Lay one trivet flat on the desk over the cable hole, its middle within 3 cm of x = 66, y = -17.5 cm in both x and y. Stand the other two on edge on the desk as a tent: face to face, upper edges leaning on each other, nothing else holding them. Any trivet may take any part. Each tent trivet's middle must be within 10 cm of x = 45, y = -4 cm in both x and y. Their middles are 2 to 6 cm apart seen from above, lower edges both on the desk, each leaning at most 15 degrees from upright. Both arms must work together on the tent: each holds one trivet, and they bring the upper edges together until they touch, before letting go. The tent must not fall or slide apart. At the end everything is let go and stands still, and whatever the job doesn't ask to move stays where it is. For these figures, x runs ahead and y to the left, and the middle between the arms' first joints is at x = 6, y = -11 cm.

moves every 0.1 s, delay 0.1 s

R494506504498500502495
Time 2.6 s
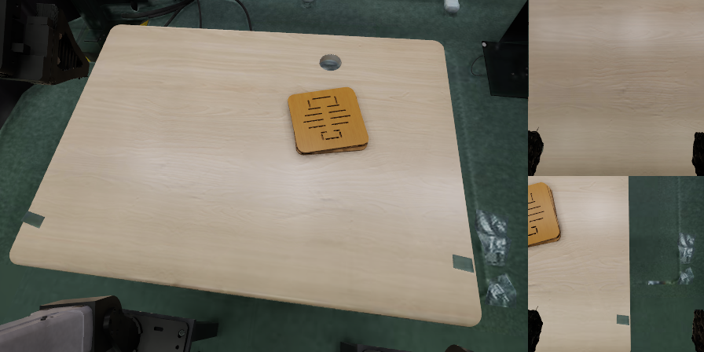C565 R573561297507588546599500485094 L436562314506590543599500486094

R488511509495500503495
R479520515492498504492
R474527520490497504495
R472530521489497504500
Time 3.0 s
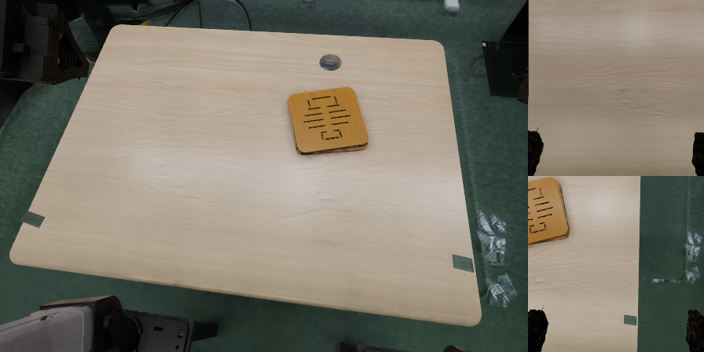C565 R568565300503591542599502489086 L436562314506590543599500486094

R482522515493499502500
R483521516494499501500
R481522517495498500500
R474527522495496500500
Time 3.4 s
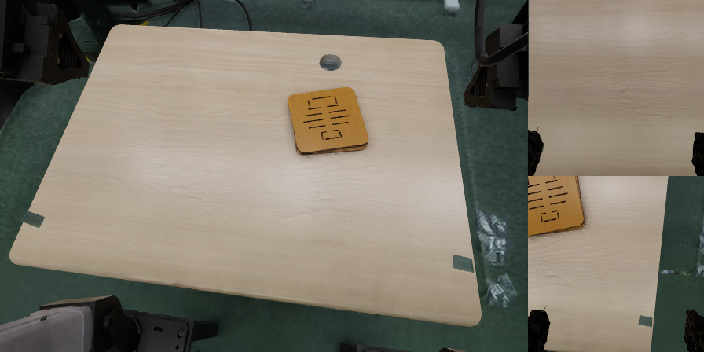C565 R560572305498594534600504494085 L436562314506590543599500486094

R481523517496498501500
R483522518496499500493
R481522519497498500493
R474527522496497500500
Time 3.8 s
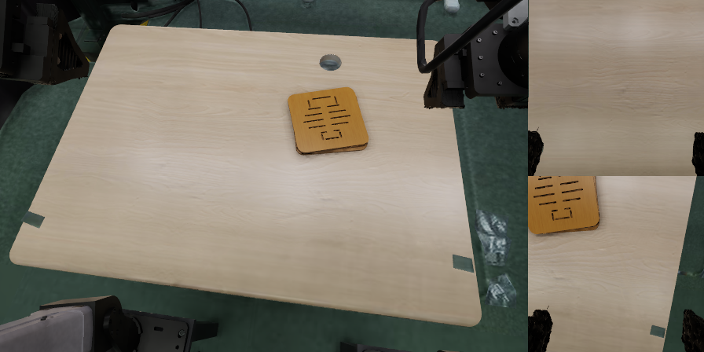C565 R553579310496595530600505499080 L436562314506590543599500486094

R480523517496498500500
R481523517496499499500
R480524519496499499500
R474529521496497498500
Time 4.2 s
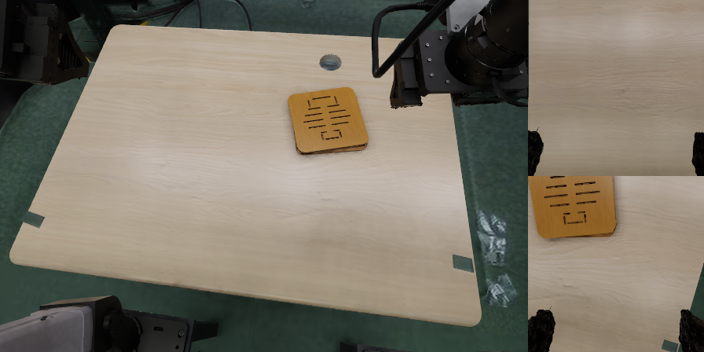C565 R546586316494597525600505504078 L436562314506590543599500486094

R480522517497498499500
R481520518498499499493
R481521520498500498493
R475526523497499498500
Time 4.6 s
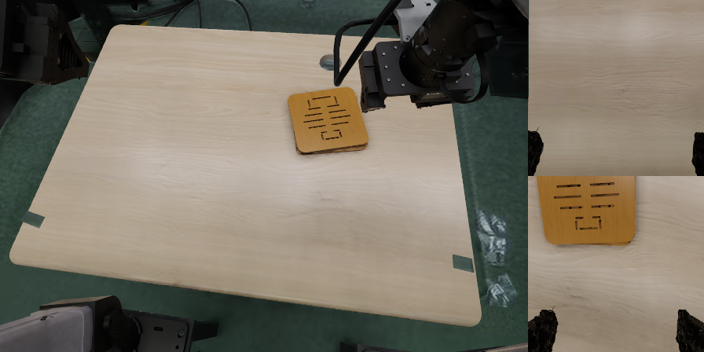C565 R539594321494598520600505508073 L436562314506590543599500486094

R479519520
R480516521499500499500
R479515522499501498500
R474521526498500498500
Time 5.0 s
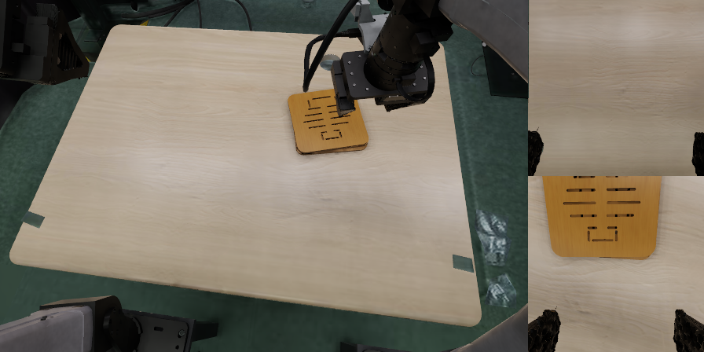C565 R532602326494599516599504511072 L436562314506590543599500486094

R479519518498500498500
R481521516497501498500
R481520518497502497500
R475525523497502497500
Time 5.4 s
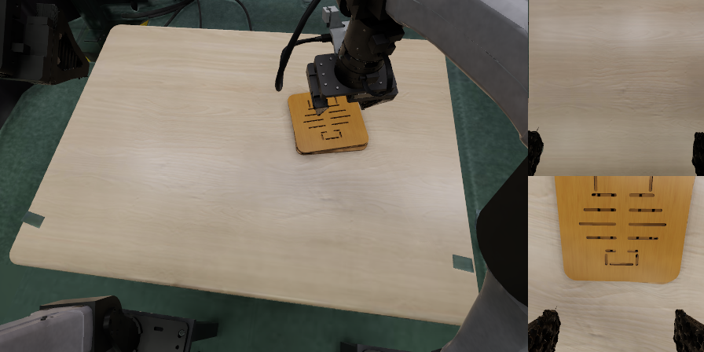C565 R525609332495599513599503513072 L436562314506590543599500486094

R480522515496501497500
R483523510495502496500
R486520511495503496500
R485520512496504496500
